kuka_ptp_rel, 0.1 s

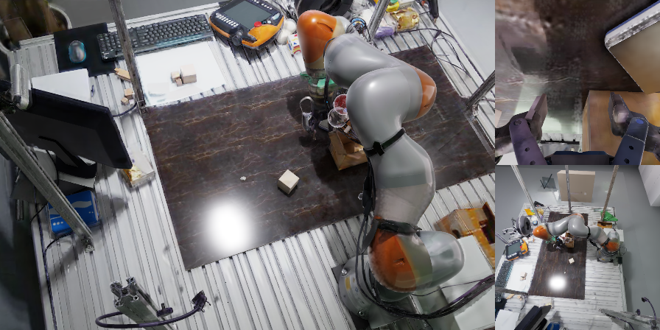R joints -7 65 8 -52 -9 95 -3, 534 -56 45, -52 -2 -85, 6 -100 -2, 65. Camera -88 536 1349, 40 -20 -89, -32 -94 7

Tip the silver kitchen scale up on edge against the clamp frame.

PTP_REL {A1 0.04, A2 0.14, A3 -0.10, A4 0.05, A5 0.25, A6 0.44, A7 0.39}
GRIP(64.4)
